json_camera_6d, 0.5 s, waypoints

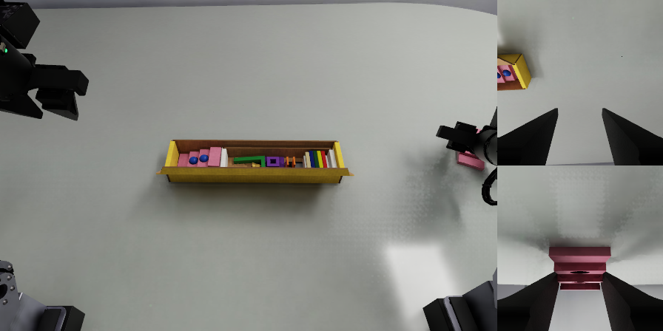R 434 -45 614, 32 -14 94, -91 -33 26, 44. L -267 -72 441, 2 31 95, -100 -5 4, 50. Camera 471, 0 -62 -78
{"right": {"position": [0.434, -0.045, 0.614], "rotation": [-0.268, 0.934, 0.235, -0.909, -0.326, 0.258], "gripper": 0.044}, "left": {"position": [-0.267, -0.072, 0.441], "rotation": [-0.064, 0.949, -0.308, -0.998, -0.055, 0.038], "gripper": 0.050}}

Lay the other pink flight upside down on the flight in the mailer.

{"right": {"position": [0.435, -0.063, 0.576], "rotation": [-0.646, 0.762, -0.040, -0.755, -0.630, 0.180], "gripper": 0.033}, "left": {"position": [-0.267, -0.073, 0.441], "rotation": [-0.064, 0.949, -0.307, -0.998, -0.055, 0.038], "gripper": 0.049}}
